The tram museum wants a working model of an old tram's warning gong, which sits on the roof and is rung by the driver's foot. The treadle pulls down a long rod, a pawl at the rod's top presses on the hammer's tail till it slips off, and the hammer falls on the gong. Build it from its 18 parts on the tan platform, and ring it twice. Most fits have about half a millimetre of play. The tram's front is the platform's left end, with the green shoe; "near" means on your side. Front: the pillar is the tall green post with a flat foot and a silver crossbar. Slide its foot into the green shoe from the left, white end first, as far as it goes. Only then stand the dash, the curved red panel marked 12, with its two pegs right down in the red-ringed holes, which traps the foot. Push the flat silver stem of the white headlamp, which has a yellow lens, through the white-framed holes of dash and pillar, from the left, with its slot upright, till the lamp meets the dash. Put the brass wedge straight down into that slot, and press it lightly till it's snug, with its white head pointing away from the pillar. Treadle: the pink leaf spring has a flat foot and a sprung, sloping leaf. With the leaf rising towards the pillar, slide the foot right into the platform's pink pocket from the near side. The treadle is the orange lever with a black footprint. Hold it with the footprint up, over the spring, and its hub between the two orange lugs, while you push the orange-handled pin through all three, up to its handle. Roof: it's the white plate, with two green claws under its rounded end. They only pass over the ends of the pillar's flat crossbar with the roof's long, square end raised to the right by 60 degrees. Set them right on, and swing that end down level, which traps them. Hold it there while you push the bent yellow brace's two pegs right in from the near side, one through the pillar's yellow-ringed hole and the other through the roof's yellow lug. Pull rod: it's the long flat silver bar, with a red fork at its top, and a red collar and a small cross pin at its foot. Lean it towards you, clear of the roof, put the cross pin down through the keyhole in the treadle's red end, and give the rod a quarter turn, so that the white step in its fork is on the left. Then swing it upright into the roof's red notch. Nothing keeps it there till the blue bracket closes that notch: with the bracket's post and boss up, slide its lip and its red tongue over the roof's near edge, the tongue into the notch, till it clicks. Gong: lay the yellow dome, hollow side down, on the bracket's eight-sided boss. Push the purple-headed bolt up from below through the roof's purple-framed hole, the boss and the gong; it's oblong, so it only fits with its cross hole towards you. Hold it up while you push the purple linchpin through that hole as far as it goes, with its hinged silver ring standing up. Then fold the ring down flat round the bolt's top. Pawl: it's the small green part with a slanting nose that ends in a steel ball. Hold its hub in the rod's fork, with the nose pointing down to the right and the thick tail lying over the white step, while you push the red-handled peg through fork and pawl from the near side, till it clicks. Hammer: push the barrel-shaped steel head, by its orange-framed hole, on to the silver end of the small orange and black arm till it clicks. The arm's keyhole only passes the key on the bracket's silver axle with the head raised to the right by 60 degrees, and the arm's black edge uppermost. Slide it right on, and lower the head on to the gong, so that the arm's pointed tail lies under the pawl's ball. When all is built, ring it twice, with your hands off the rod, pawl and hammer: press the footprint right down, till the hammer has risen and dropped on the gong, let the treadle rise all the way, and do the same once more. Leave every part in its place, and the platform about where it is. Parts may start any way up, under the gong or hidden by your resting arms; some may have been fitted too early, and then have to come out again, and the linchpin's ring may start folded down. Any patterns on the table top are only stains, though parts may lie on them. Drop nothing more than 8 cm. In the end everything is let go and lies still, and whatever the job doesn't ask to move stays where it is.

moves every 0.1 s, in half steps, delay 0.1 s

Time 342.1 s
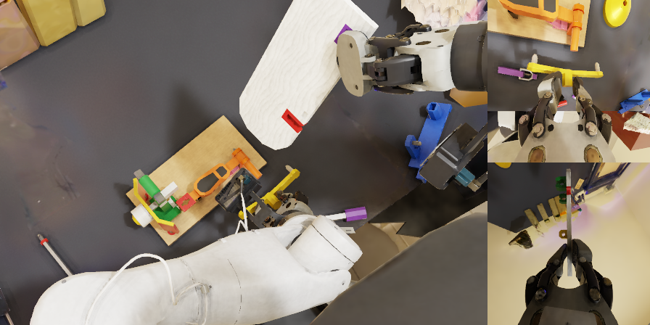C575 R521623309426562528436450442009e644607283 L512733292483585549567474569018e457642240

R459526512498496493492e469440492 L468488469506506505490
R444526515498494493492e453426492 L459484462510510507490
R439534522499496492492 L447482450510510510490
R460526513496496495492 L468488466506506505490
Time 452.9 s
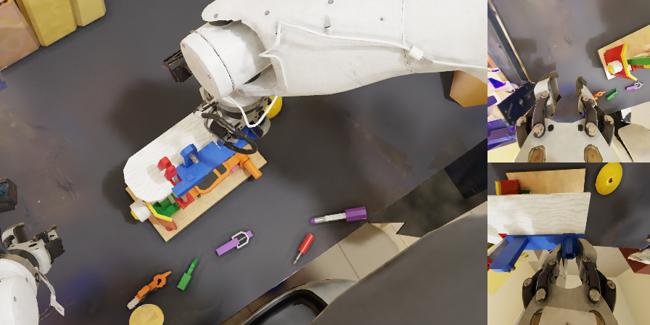C575 R500697313501600495579503561026e567596300 L421708277488587549597500524030e433591196

hold
R500502500502500501514
R500502500502500501512
R501500498500500500510
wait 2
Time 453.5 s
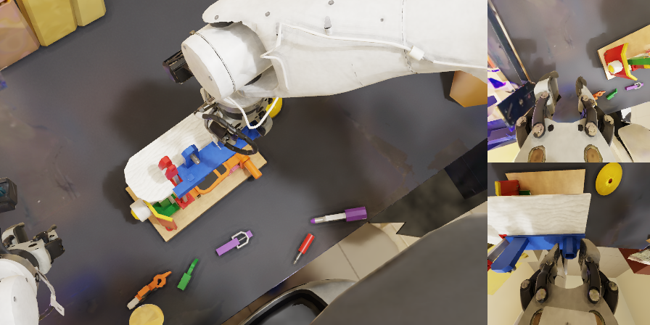C575 R500698313500600495579503561037e567595300 L421708277488587549597500524030e433591196

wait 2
R500478500
R499456502
R496442505
R498442506
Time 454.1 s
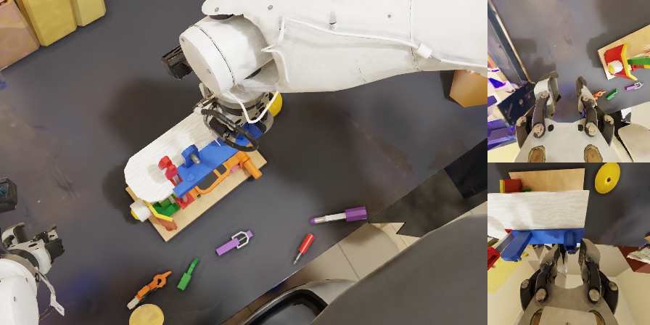C575 R500691313501600495579503561037e568593299 L421708277488587549597500524030e433591196

R498464503
R496488502
hold
hold
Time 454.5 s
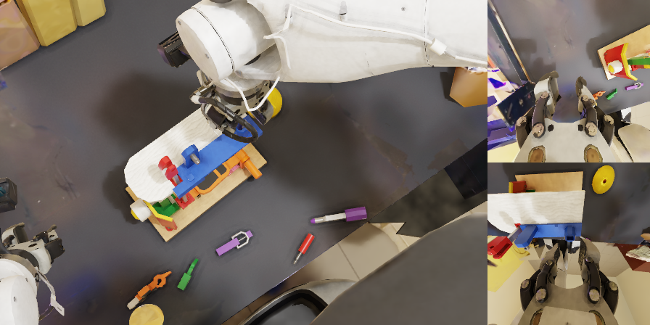C575 R500686313500600495579503561037e569590297 L421708277488587549597500524030e433591196

R506486512510486500540
R512470527517472500540
R513460532522468501540
R515462534522468501540
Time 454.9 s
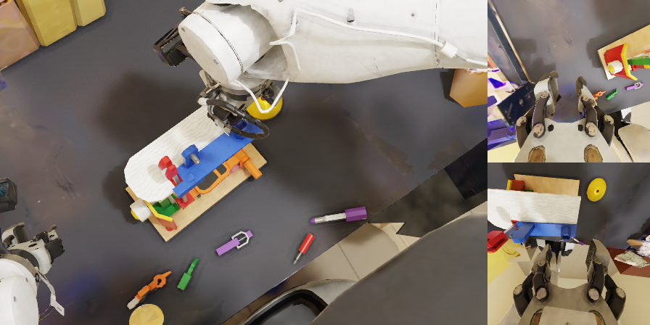C575 R502681318500600505568496573080e571587295 L421708277488587549597500524030e433591196

R515462534520468503534
R515460536520470503519
R515460534522470501506
R515460534522468501500
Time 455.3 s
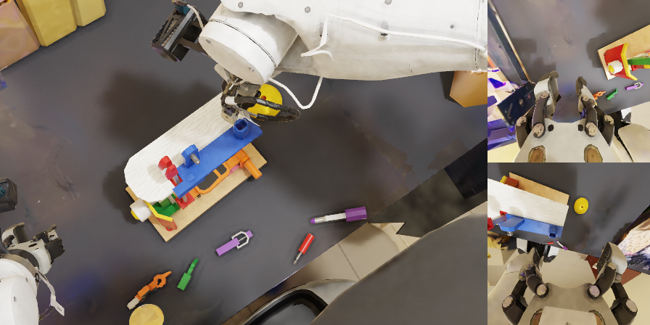C575 R504674325495598520549485586114e577582291 L421708277488587549597500524030e433591196

R515462534522468501500
R515462534520470503500
R514462531519470502500e545490494
R515460534520468500500
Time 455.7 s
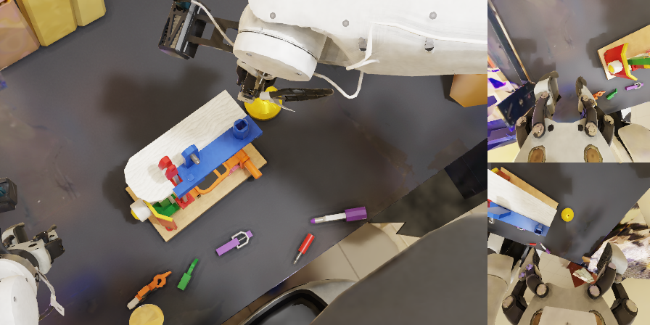C575 R507666332488594533528471592114e584578288 L421708277488587549597500524030e433591196

R513462532520468503500
R513462532520468503500
R516462532519470502500
R516462532520470503500
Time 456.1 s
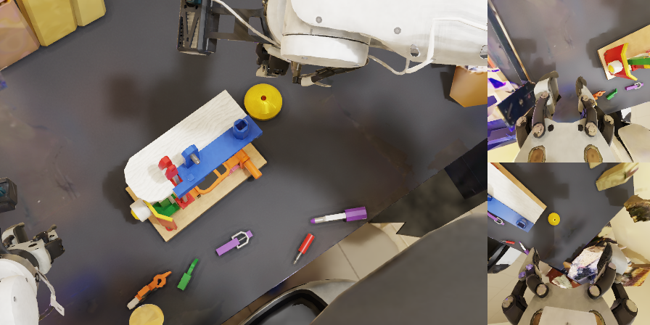C575 R509658339478588542506458591114e593577287 L421708277488587549597500524030e433591196

R516462532520470503500
R516462532519468502500
R516462532520468503500
R516462532520470503500
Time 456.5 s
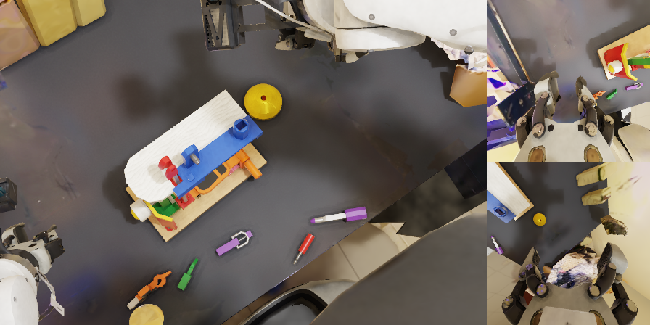C575 R511651345467581548488446583114e602577285 L421708277488587549597500524030e433591196

R514464531519470502500
R515462534519470502500
R516464532520470503500
R516462532520468503500
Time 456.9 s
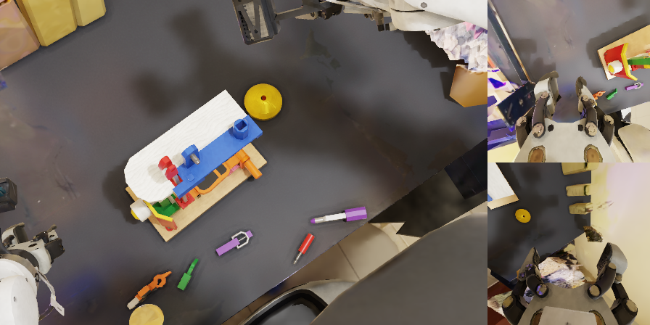C575 R514642353453572551469432567114e613580285 L421708277488587549597500524030e433591196

R512466527518468503500
R511466526518470503500
R506472515515468504500
R502476507512468504500
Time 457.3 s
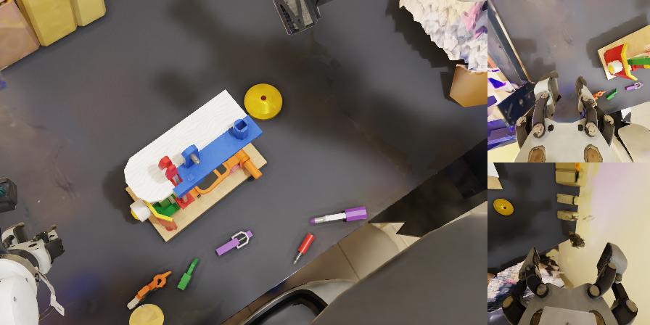C575 R516636357440565547455424548114e621586287 L421708277488587549597500524030e433591196

R496484495506466505500
R490488487506466505500
R484494478504466505500
R481500468502464504500
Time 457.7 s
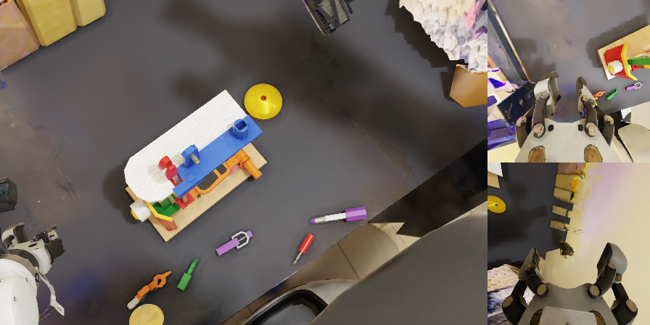C575 R513633354427561533448421531114e625591289 L421708277488587549597500524030e433591196

R482506467502462501500
R481510468503464502500
R482514471504466501500
R483520472507464498500
